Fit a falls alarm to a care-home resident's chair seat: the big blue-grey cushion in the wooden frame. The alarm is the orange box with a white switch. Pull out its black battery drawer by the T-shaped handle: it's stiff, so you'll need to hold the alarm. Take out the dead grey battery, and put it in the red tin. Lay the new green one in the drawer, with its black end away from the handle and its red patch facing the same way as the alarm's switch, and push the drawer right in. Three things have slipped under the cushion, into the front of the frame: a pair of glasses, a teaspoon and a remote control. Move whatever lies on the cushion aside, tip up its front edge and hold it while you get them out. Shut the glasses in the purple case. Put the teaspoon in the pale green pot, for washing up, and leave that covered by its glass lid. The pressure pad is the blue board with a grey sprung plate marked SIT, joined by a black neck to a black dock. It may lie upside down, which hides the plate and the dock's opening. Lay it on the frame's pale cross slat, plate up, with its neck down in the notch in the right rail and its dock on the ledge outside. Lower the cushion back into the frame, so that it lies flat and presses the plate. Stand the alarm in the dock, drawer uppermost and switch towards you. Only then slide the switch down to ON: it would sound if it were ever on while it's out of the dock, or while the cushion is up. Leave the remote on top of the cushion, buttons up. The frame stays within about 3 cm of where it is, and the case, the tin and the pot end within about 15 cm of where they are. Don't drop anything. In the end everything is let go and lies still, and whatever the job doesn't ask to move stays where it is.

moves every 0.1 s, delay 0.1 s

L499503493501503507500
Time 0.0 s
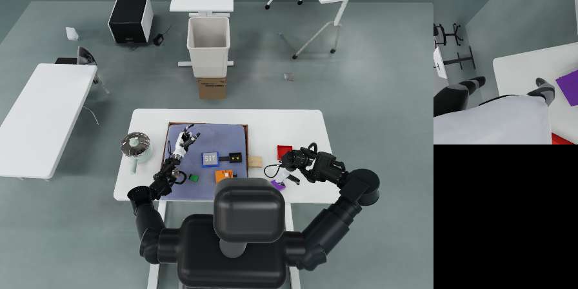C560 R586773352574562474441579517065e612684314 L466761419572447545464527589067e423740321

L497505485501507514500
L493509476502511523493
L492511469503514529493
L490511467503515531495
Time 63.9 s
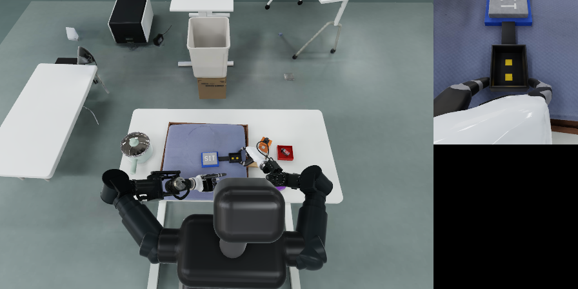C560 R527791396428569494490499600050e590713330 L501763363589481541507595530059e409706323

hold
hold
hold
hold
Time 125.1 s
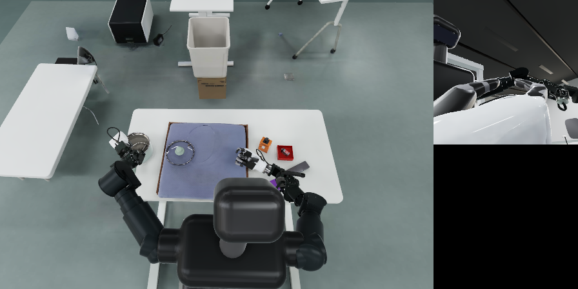C560 R522748379446423467436513575021e591742315 L390766412518587546437475573022e414694326

L557503489493530518510
L559502491494532518508e510485502
L559504490493532519510e512487504
L557503491493531519509
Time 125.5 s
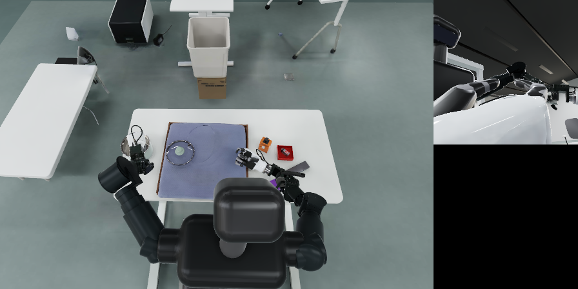C560 R522748379446423467436513575021e591742315 L414768406510595529484472595032e419686327

L558503491493532519510
L558503491494532519508
L558503491494532519510
L558503491493532520508e525490506
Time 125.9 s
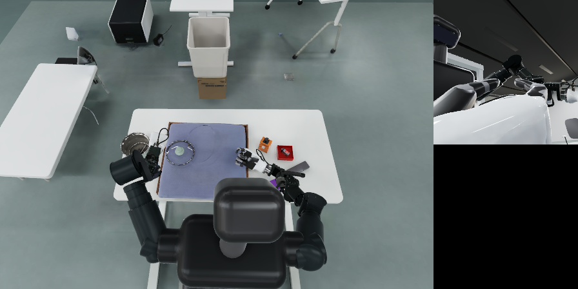C560 R522748379446423467436513575021e591742315 L435770402496598520530482594040e428681330

L546502493495525516508e516494502
L534500496497517510506
L517501497498509505500
L506500499500503501500
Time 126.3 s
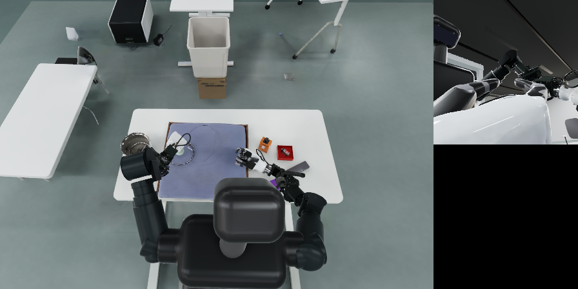C560 R522748379446423467436513575021e591742315 L452771399482597516561498579047e436678332

hold
hold
hold
L499509501
L498518502
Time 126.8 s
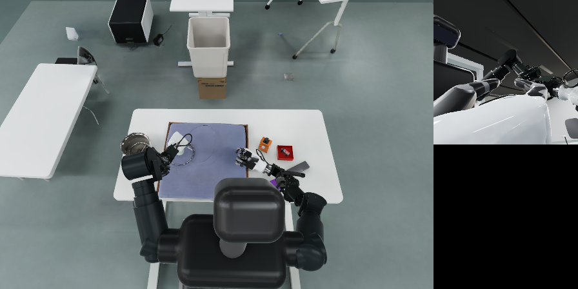C560 R522748379446423467436513575021e591742315 L452772399482597517561498579047e437680333

L499521502
L499521502
L500512502500500500460e491512502
L500503501499500500460e489505499
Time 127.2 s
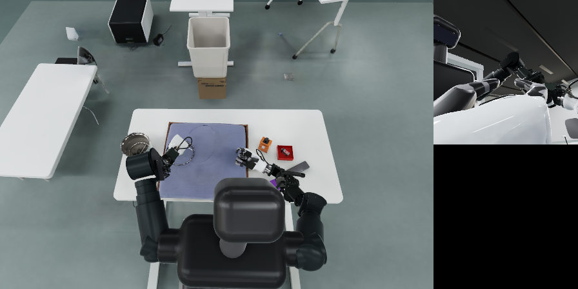C560 R522748379446423467436513575021e591742315 L452780399481597516562499579028e437685335

L499498502500499500477
L500499501501500500477
L501499501501500500477
hold
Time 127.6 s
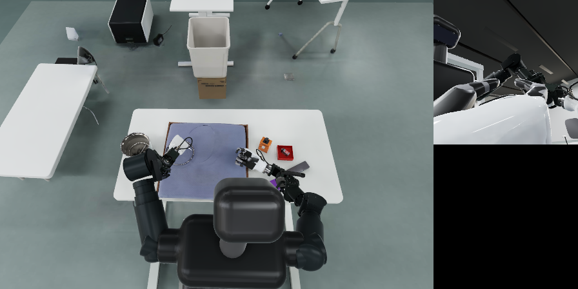C560 R522748379446423467436513575021e591742315 L451780400481597516561499579028e435685334

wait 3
L500484501
L500469501
L485469505501496500490
L471478506500493500490
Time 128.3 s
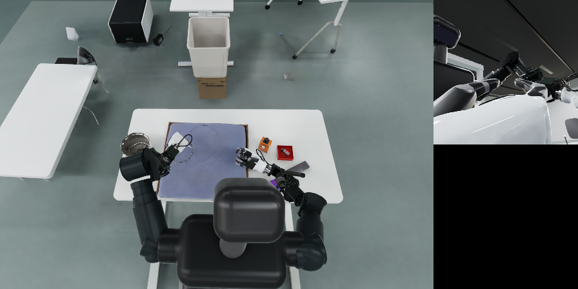C560 R522748379446423467436513575021e591742315 L451772400481597516561498580029e434681332

L451489509500488500490
L440494514501485500490
L434498513500484500490
L435498512500485500490
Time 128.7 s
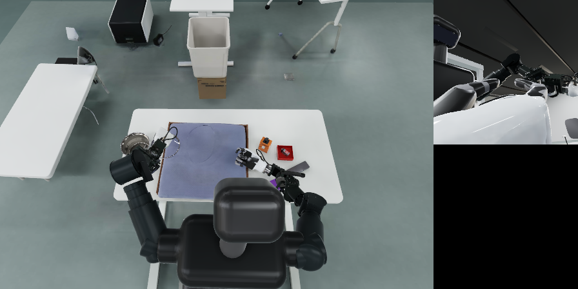C560 R522748379446423467436513575021e591742315 L429768405479597512543498590029e427681329

L434498513500485500490
L434498513500484500490
L438498513501485501490
L441500512500486501490
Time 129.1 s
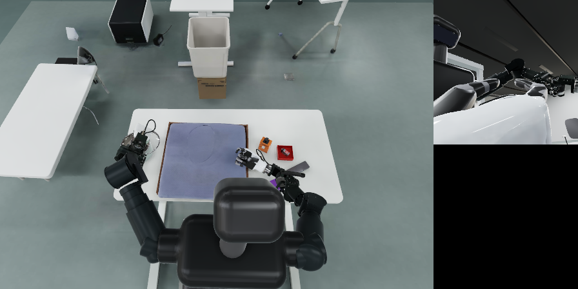C560 R522748379446423467436513575021e591742315 L406767411477597507525499597029e422686329

L461509507500491500490
L481516503501496500490
L496513501
L499504501
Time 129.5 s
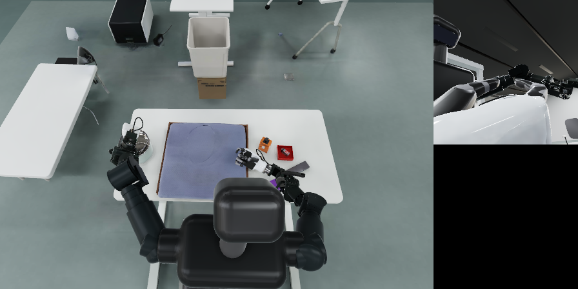C560 R522748379446423467436513575021e591742315 L392770414476597505514498599029e420695330

hold
hold
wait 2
R511505503501505493509 L499504499
R522509507501509486509 L499507499
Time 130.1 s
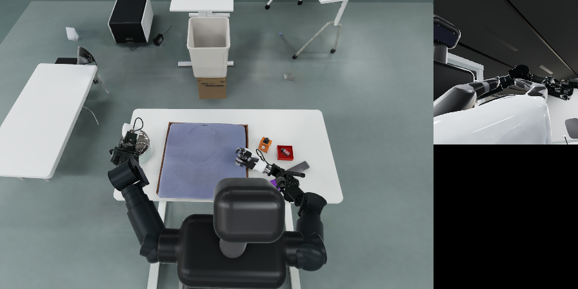C560 R523749379442425468438515577024e595740313 L392771414476597505514498599029e420697331

R541515513502516476518 L500510499
R552519517503520469516 L500510500
R557522518503521467522 L500508500
R555523519503522467517 L500505501
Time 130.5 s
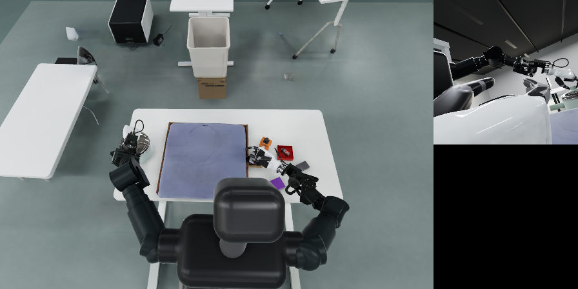C560 R537756386415451482464529589042e608734308 L392775414476597505514498599029e420699331

R550525522504521467516 L500502501500500500530
R545527525505520468511 L500501500500500500530
R538529531507520468506 L500500500500500500518
R533531534507519468500 L500501499500500500505
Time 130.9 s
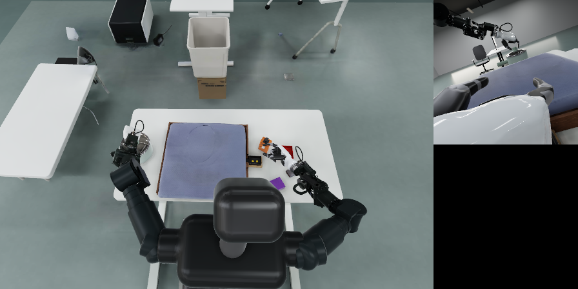C560 R558770396401498511510530595058e616726304 L392775414476597505514498599046e420700331

R527532537507518468500 L501494499
R524534540508518468500 L502488498
R514526533507513476500 L503478499
R506519525505509483500 L504472498
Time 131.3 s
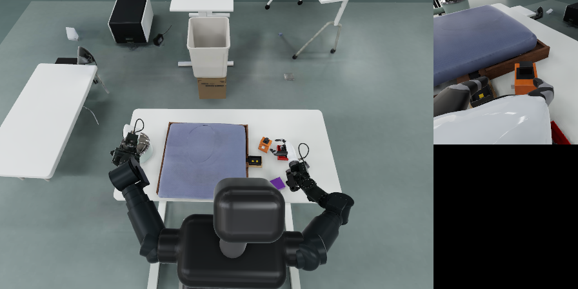C560 R572785412417541538544506589059e609729311 L393772414476597505514498599047e420697331

R501509513502505492500 L503481499
R495501504 L500494499
R498499501 L499501498
L498501498
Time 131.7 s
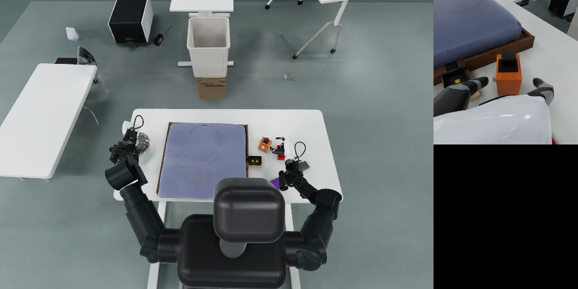C560 R573789416424548544550499587059e603732315 L394766414476597506514498599047e420691330

L499501498
L499501499
hold
hold
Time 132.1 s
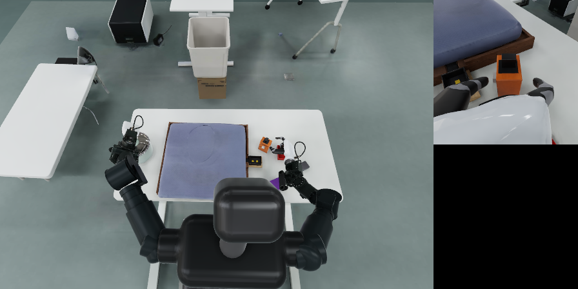C560 R573789416424548544550499587059e602733315 L394766414476597505514498599047e420691329

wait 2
R495506504
R490512508
R484516508500498500500
R483516508
R489510504500499501460
